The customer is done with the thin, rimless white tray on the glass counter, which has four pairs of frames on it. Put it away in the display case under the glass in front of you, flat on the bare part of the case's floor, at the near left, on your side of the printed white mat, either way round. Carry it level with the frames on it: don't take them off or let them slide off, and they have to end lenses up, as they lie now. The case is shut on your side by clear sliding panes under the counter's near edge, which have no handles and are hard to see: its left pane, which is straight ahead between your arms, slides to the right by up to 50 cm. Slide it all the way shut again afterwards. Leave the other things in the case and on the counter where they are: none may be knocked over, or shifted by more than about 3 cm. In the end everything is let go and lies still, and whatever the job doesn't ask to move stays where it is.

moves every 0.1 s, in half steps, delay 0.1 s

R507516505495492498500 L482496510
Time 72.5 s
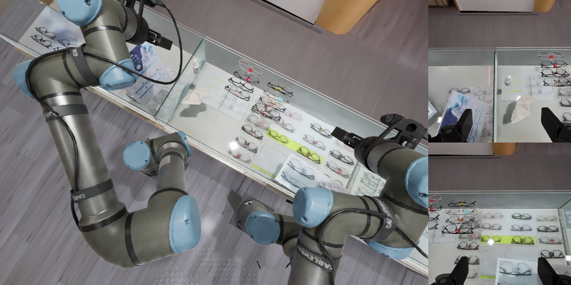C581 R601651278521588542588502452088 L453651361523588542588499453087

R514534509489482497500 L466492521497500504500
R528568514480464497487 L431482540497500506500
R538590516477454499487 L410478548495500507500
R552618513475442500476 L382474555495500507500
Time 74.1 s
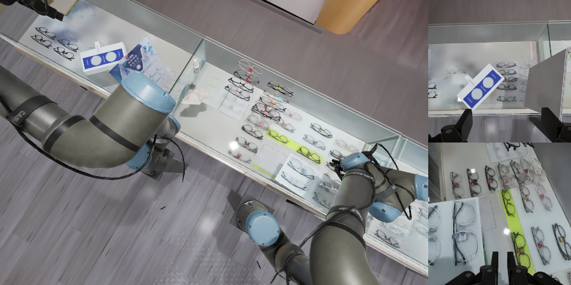C581 R631730262464587533566499575010 L369641376516594531588501452087

R508560459524476503495 L427498483
R503530480512488501495 L466500491
R502514492505496502500 L485498497
hold
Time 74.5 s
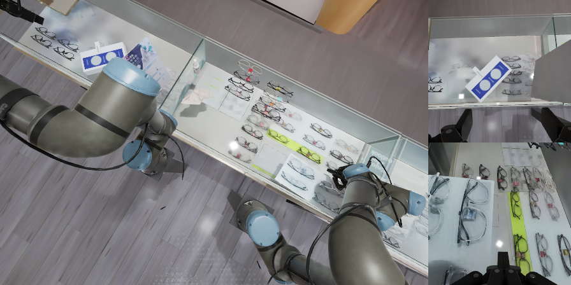C581 R633740255457581539555489583000 L357641373517594529587500451087

hold
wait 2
R498510501
R498522501
R496532500
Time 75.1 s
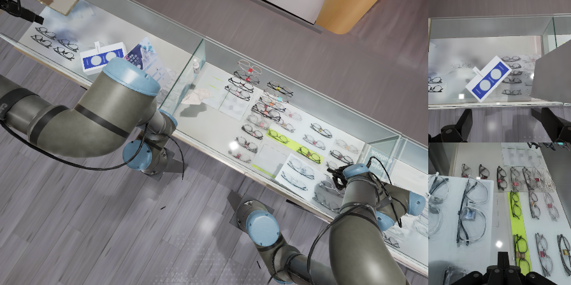C581 R633741255457581540555489583000 L357641373517594530587500451087

R496534500
R496532500
R498528501
R498520501
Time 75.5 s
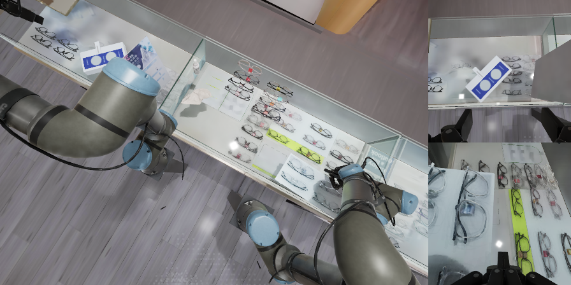C581 R633747255457581540555489583000 L357641373517594530587500451087

R498514501
R497508499
R497504499
hold
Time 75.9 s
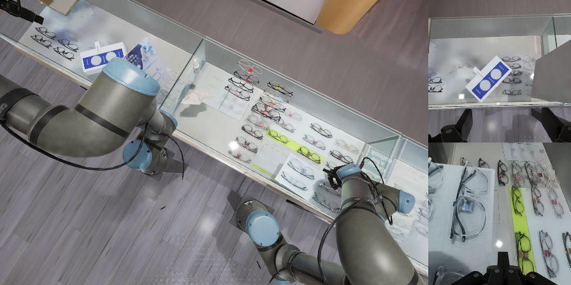C581 R633749255457581540555489583000 L357641373517594530587500451087

hold
hold
hold
hold
R500502500
hold
hold
hold
hold
hold
R500502500
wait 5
R500502500
hold
hold
hold
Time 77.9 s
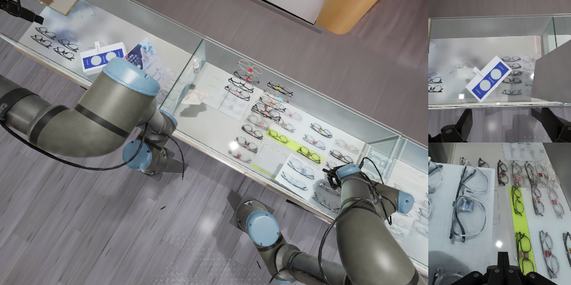C581 R633749255457581540555489583000 L357641373517594530587500451087

hold
R499498498
R499496498
hold
R500498500
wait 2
R500498496
R498498492
R493498488
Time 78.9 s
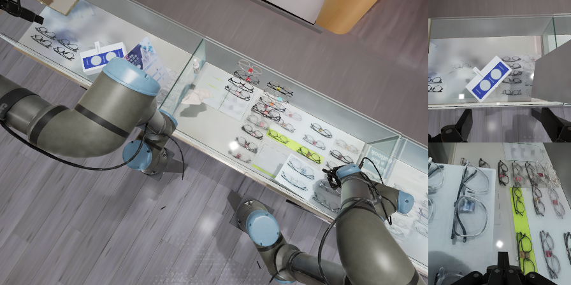C581 R632749255457581539555489583000 L357641373517594530587500451087

R491498484
R490498481
R490498478
R489498479
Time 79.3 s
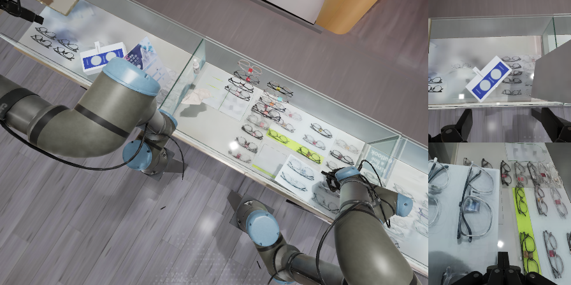C581 R630749251457581539555489583000 L357641373517594530587500451087

R490498478
R490498481
R491498480
R492498486
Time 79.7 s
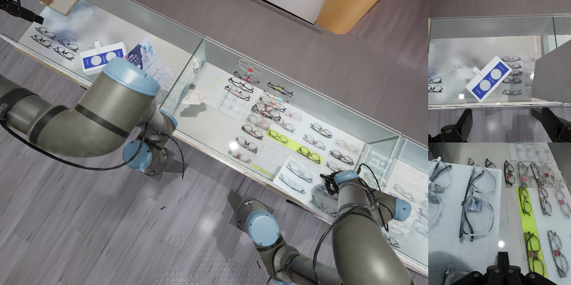C581 R629749248457581539555489583000 L357641373517594530587500451087

R495498487
R496498493
R497498495
R499500498
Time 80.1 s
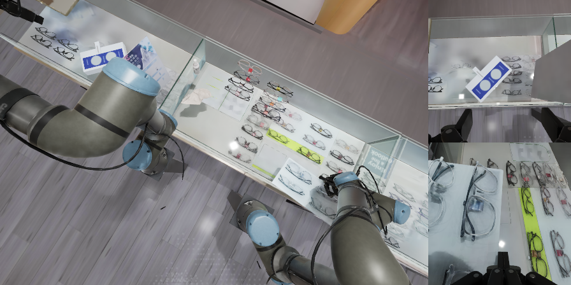C581 R628749246457581539555489583000 L357641373517594530587500451087

hold
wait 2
R505478502
R508458502
R511428492498508508500
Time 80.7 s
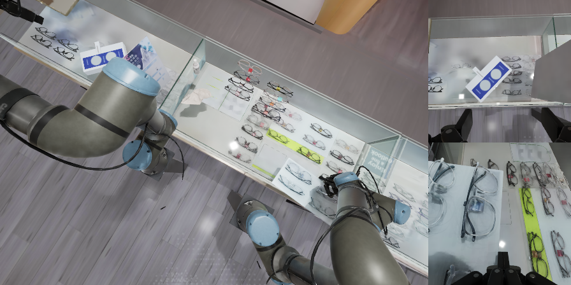C581 R628747246457581539555489583000 L357641373517594530587500451087

R509414475496518518500
R505432454495534532500
R498462442493542542500
R494488438493546547500
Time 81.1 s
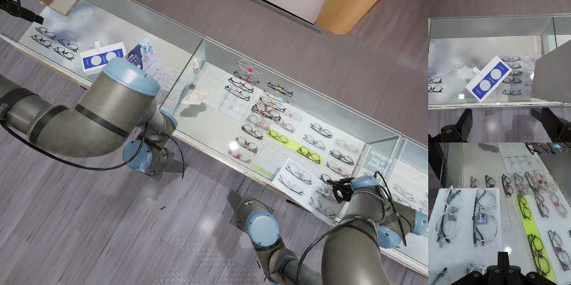C581 R629735241451576543567500575000 L357641373517594530587500451087

R495490439494546549500
R494490442496548548500
R496488443495548550500
R500488445496548548514
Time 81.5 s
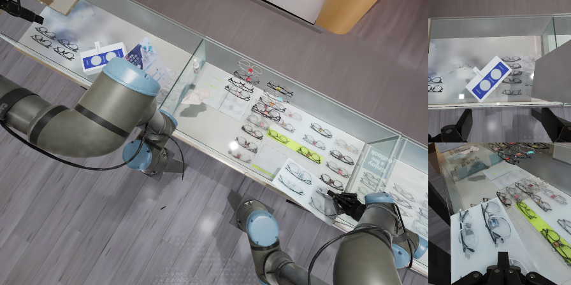C581 R627733228445559559583529548000 L357641373517594530587500451087

R503490446497546549500
R505492447499548548500
R505494447500546550492
R510496447502548549493
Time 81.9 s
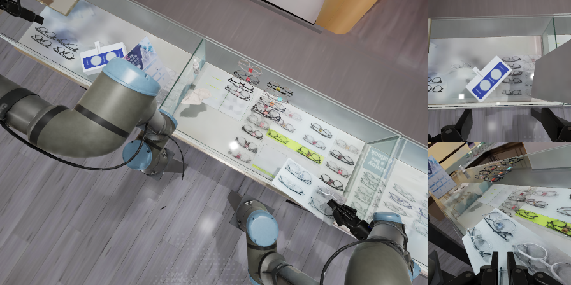C581 R627731219448545572581553526014 L357641373517594530587500451087

R512498446503546548494
R513502445504546550500
R514504442504546550500
R516508441507546551505
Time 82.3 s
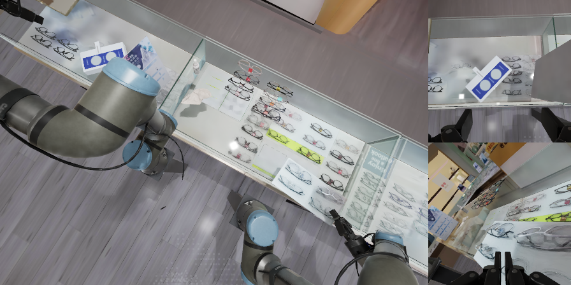C581 R629731209460528587565576505007 L357641373517594530587500451087

R517512439509546550505
R516518437511544551508
R514520433511544551500
R515524431513544550506
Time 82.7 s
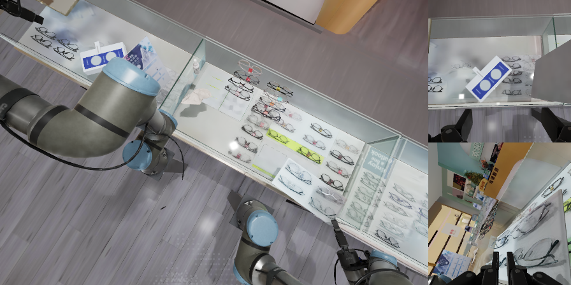C581 R631734197483511598533594495016 L357641373517594530587500451087

R514526429513544550500
R513548443512538543506
R510566460512534539500
R507570492509518520505
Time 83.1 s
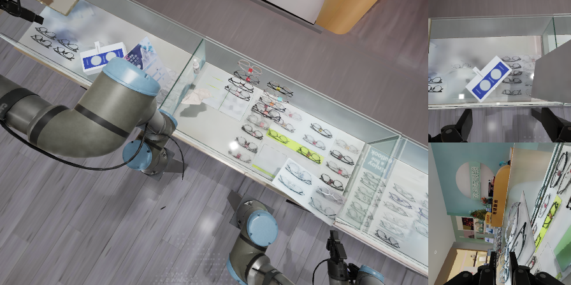C581 R634742186506502600504600498022 L357641373517594530587500451087

R503560510505508509500
R501532515
R501514506
hold
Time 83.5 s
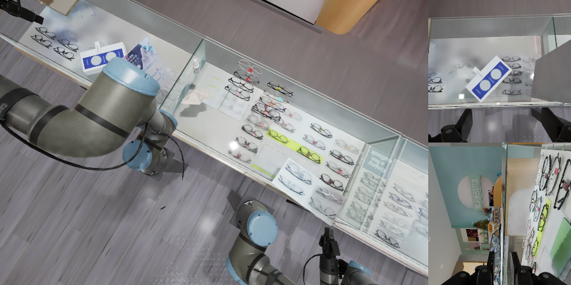C581 R634750187510500600500600500024 L357641373517594530587500451087

hold
R503500510
R503500519
R505498529
R504498532
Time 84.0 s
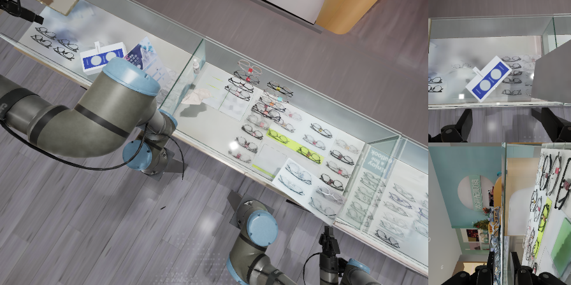C581 R634750190510500600500600500024 L357641373517594530587500451087

R504498532500500500494
R505498529500500500494
R502498517500500500477
R502498508499500498482
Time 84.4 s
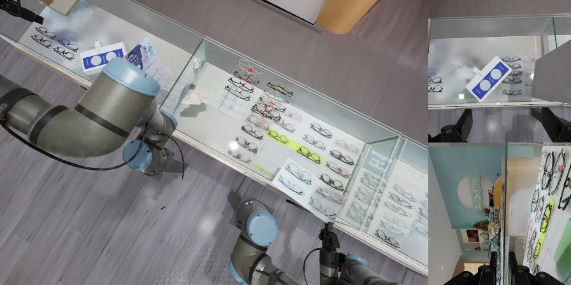C581 R635750195510500600499600500017 L357641373517594530587500451087

R502498499499500498484
hold
hold
hold
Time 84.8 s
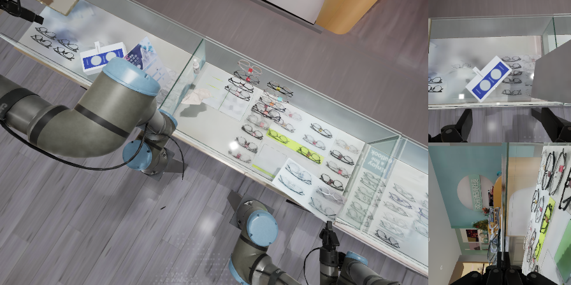C581 R635750195509500600500600500003 L357641373517594530587500451087

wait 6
R488500507
R475500513
R461500521500496500498
R456500524
R451500527500494500498
R450500529
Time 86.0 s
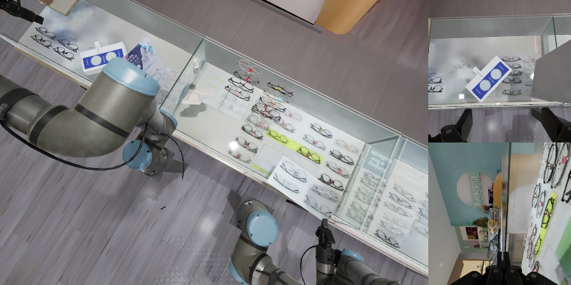C581 R627750199508500600500600500002 L357641373517594530587500451087

R452502528500494500498
R452502528
R451500527500494500498
R449500528
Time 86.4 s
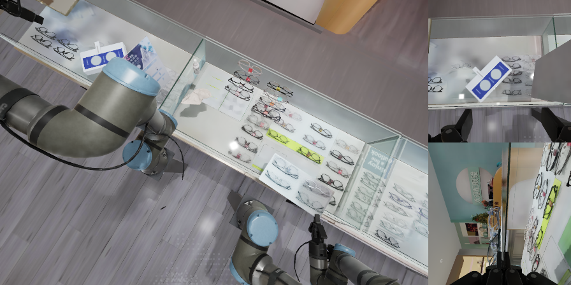C581 R618750204505500600500600500002 L357641373517594530587500451087

R451500527501496502498
R452500528501496502498
R453500527
R451500527500496500498
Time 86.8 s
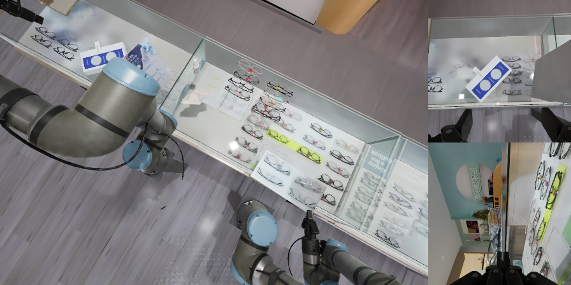C581 R611750208503500600500600500002 L357641373517594530587500451087

R451500527500496500498
R449500528500494500498
R450500529
R451500527500494500498
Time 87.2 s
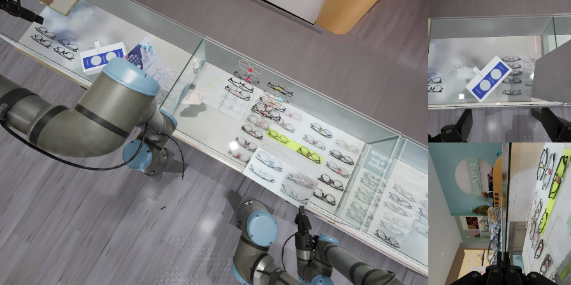C581 R602750213500500600500600500002 L357641373517594530587500451087

R452500528
R451500527500494500498
R449500528
R451500527500496500498
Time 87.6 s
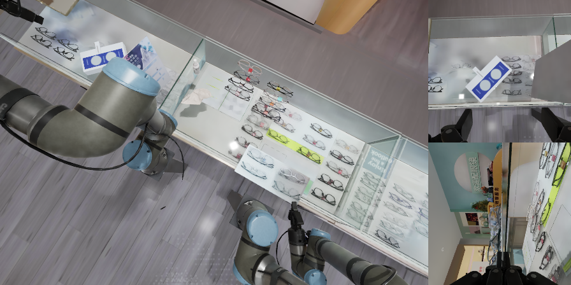C581 R593750218497500600500600500002 L357641373517594530587500451087

R456500524
R463500520500496500498
R479500511
R489500506
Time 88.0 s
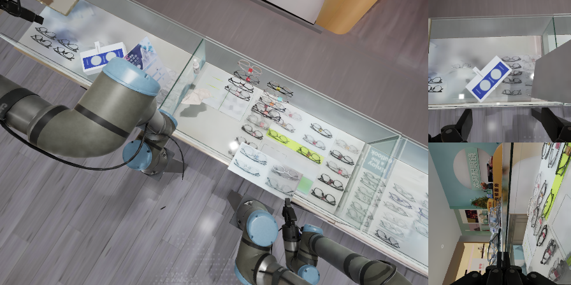C581 R585750222494500600500600500002 L357641373517594530587500451087

hold
hold
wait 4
R500500500500500500518
R500500500500500500518
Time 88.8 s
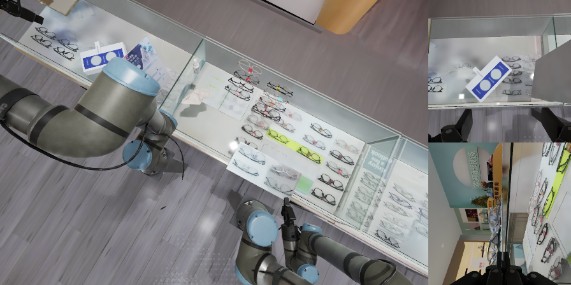C581 R585750222494500600500600500003 L357641373517594530587500451087

R500500500500500500517
R500500500500500500505
hold
hold
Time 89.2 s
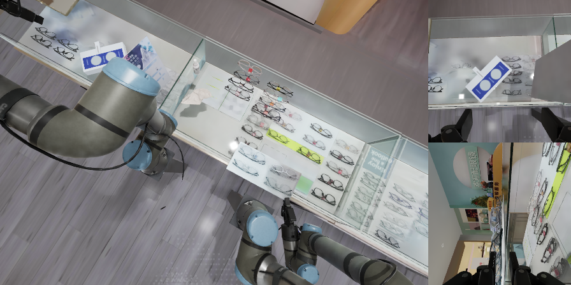C581 R585750222494500600500600500020 L357641373517594530587500451087

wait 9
R503498480
R503498460
R506456451489494497500
R506418460479486491500
R489406506477454478491
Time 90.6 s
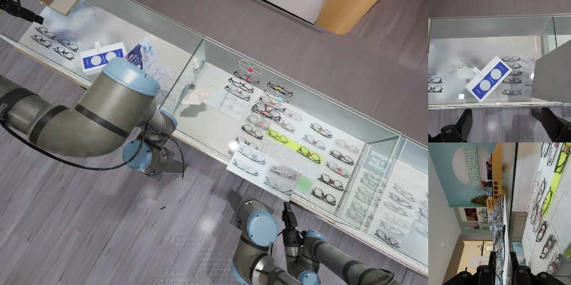C581 R586743216491506599502600494020 L357641373517594530587500451087

R470428541482428471491
R456456567491406466488
R455472563498406467500
R451484556507404471494
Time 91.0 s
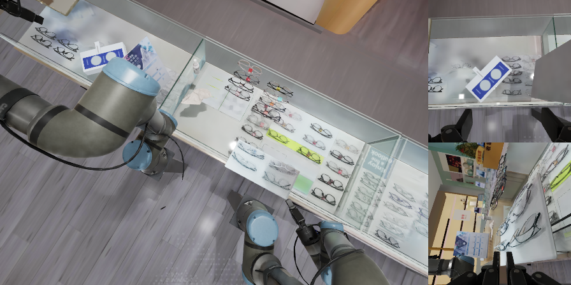C581 R579733225445519582525597494008 L357641373517594530587500451087

R448484551510404472500
R448486539514404475494
R451488531514406476500
R456490519518406479500
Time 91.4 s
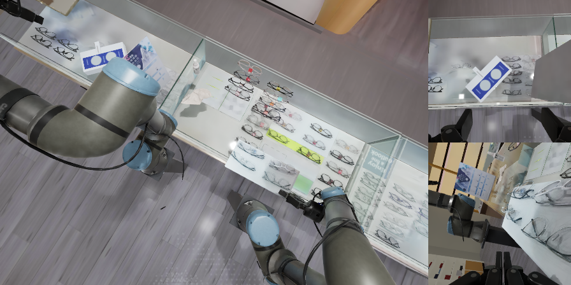C581 R569730232411526538536591521002 L357641373517594530587500451087

R461490512519404481500
R472492506521404484500
R480494502522404486500
R492494502522404490498
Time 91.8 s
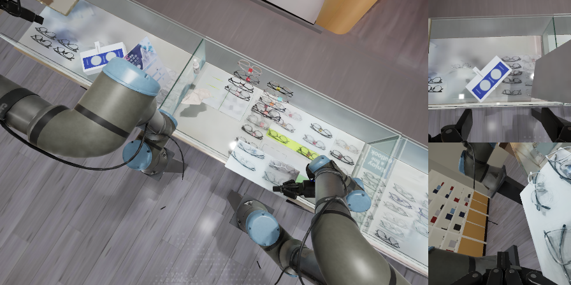C581 R563729234406534491526584548002 L357641373517594530587500451087

R498494501521402493498
R506496506521402498498
R507498508522402499498
R507498517522402502498
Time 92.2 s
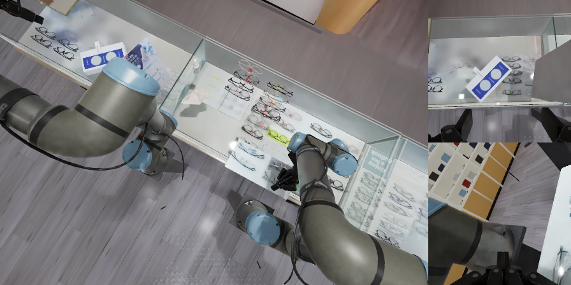C581 R563728234434543438487574566002 L357641373517594530587500451087

R502498521520402503498
R499498528516402505498
R497500531516402505498
R490502537515402508498
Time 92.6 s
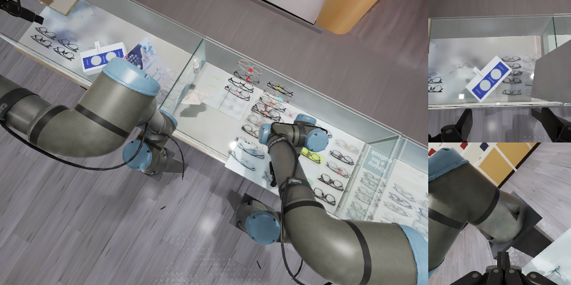C581 R563728238474549417451567555002 L357641373517594530587500451087

R486504542514402509498
R475506546509402509498
R468508549509400509498
R450508554507400510498
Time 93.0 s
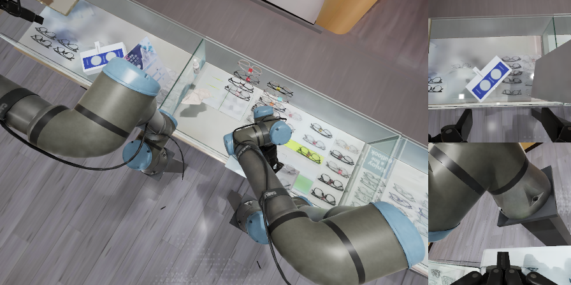C581 R560729245524555420423561519002 L357641373517594530587500451087

R439508556507400508498
R418510554504402507498
R406512549504400507498
R386514537502402508498
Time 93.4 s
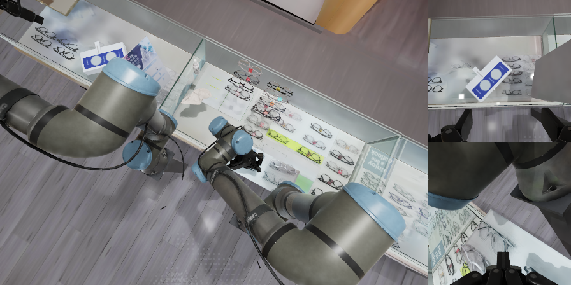C581 R545731256567560457426556464002 L357641373517594530587500451087

R374516527504400507498
R362518509501402506498
R356520498501402506498
R356538487500414504498
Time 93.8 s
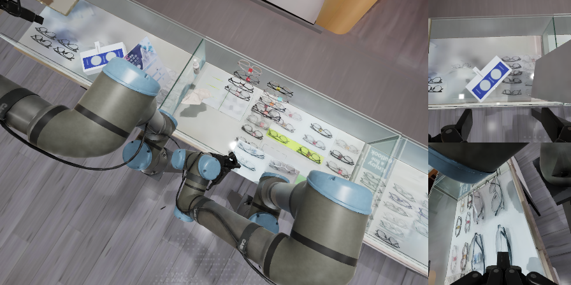C581 R521735259577564505460554426002 L357641373517594530587500451087

R362556484502422504498
R388592490501446502498
R410612501500462500498
R450636518500484500498
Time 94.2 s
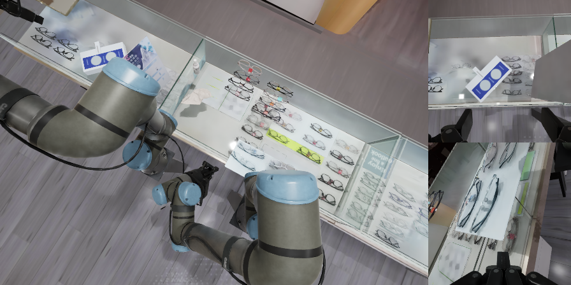C581 R499750257568565534489554417002 L357641373517594530587500451087

R473642526500492500498
R500648534
R509646534
R510626552
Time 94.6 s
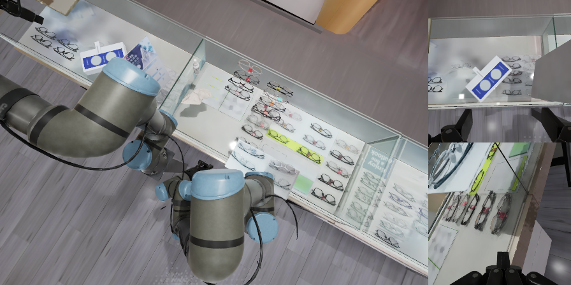C581 R496773262567565536492554416002 L357641373517594530587500451087

R502608567
R493570567
R492546557
R494518531
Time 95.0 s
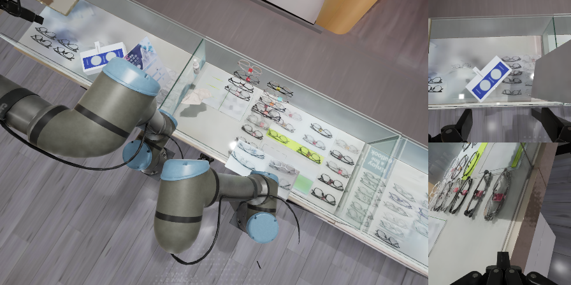C581 R496791274567565536492554416002 L357641373517594530587500451087

R497508515
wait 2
R500500504
R502500508
R504500512
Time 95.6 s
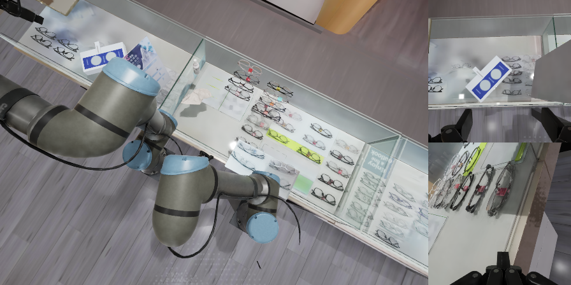C581 R496792276567565536492554416002 L357641373517594530587500451087

R506500511
R504500507
hold
hold
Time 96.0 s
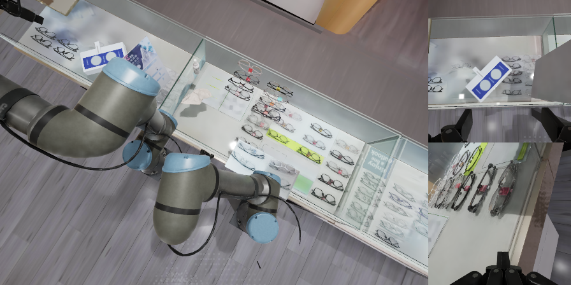C581 R497792277567565536492554416002 L357641373517594530587500451087

hold
hold
R501500502
hold
hold
hold
hold
R501500502
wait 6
R501500502
hold
hold
hold
hold
R500500500
R499500498
hold
hold
R500500500
R501500502
hold
hold
hold
hold
R503500501
R506500499
R519500492
R533498485
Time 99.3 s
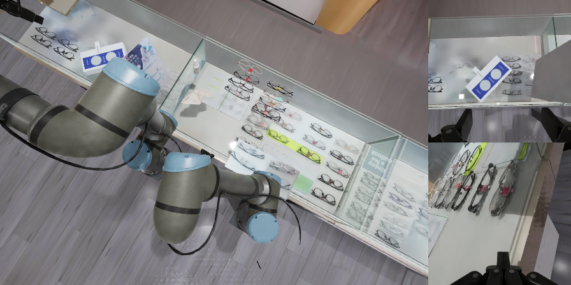C581 R498793277567565536492554416002 L357641373517594530587500451087

R550498475
R561498469
R570498465
R571498464
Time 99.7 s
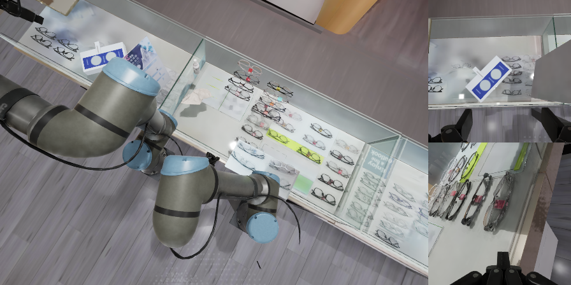C581 R507793273567565536492554416002 L357641373517594530587500451087

R571498464
R573498463
R575498462
R575498462
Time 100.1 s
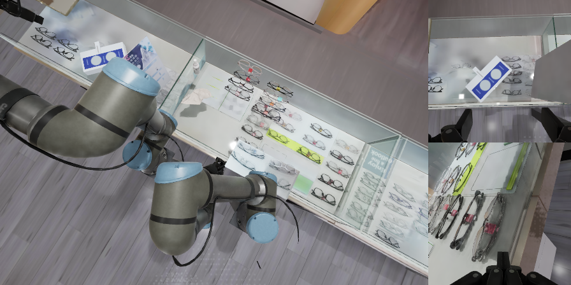C581 R521792265566566536492554416002 L357641373517594530587500451087

R570498462
R569498463
R556498470
R547500477
